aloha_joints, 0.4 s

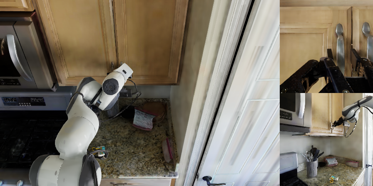R joints 13 0 -20 -106 32 169 -34, 746 -107 604, 91 -2 -42, 1 100 0, 36. Camera -247 -249 1290, 77 3 -64, 4 -100 0
[0.225, 0.007, -0.347, -1.842, 0.565, 2.954, -0.597, 0.40]

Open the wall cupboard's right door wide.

[0.225, 0.008, -0.348, -1.841, 0.567, 2.954, -0.598, 0.00]
